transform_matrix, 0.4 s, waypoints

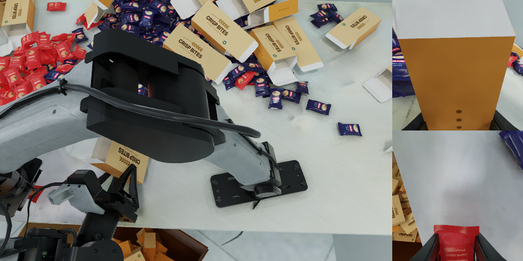R 71 69 72, 16 29 -94, 89 -47 0, 29. L 64 -129 79, 90 -41 -16, -31 -84 44, 39. Camera -127 -236 610, 42 -9 -90, -20 -98 0
right matrix: 0.438 0.885 0.158 0.071 0.835 -0.465 0.295 0.069 0.334 0.003 -0.943 0.072; gripper: 0.029
left matrix: 0.317 -0.306 0.898 0.064 0.347 -0.843 -0.410 -0.129 0.883 0.442 -0.161 0.079; gripper: 0.039

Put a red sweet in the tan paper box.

right matrix: 0.420 0.888 0.187 0.070 0.811 -0.459 0.363 0.047 0.409 -0.001 -0.913 0.205; gripper: 0.025
left matrix: 0.317 -0.306 0.897 0.064 0.348 -0.843 -0.411 -0.129 0.882 0.443 -0.161 0.079; gripper: 0.037
